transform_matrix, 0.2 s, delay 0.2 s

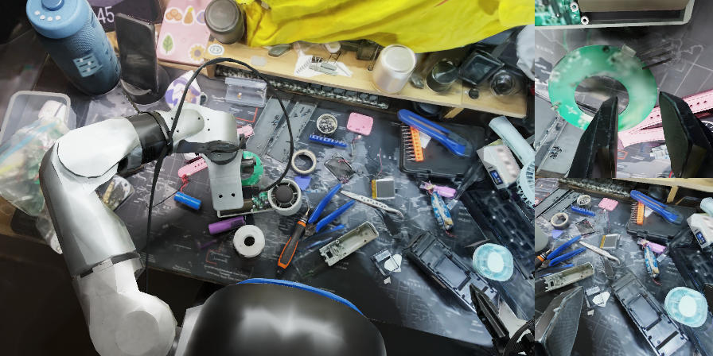R 160 -276 203, 74 35 -57, 39 -92 -6, 82. L 272 141 42, 0 -1 -100, -33 94 -1, 25. Camera 86 26 737, 26 6 -96, 23 -97 0
right matrix: 0.548 0.388 0.741 0.160 0.175 -0.919 0.352 -0.276 0.818 -0.064 -0.571 0.203; gripper: 0.082
left matrix: -0.943 -0.333 0.004 0.272 -0.333 0.943 -0.005 0.141 -0.002 -0.006 -1.000 0.042; gripper: 0.025

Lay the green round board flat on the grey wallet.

right matrix: 0.547 0.388 0.741 0.160 0.175 -0.919 0.352 -0.276 0.818 -0.063 -0.571 0.203
left matrix: -0.866 -0.497 0.050 0.286 -0.499 0.866 -0.029 0.149 -0.029 -0.050 -0.998 0.049; gripper: 0.000
